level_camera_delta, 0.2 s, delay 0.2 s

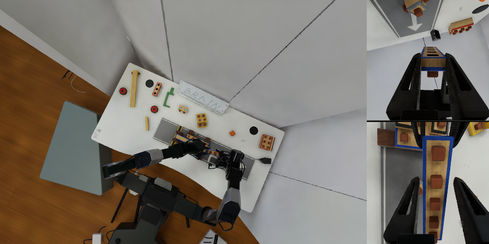R 202 1270 -61, -36 84 40, 33 -28 90, 45. L 149 1277 -41, 75 66 -8, 33 -26 91, 31. Camera 1430, 0 99 11, 100 0 0

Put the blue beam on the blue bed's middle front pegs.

R496513504499500500501 L500500500500500500469
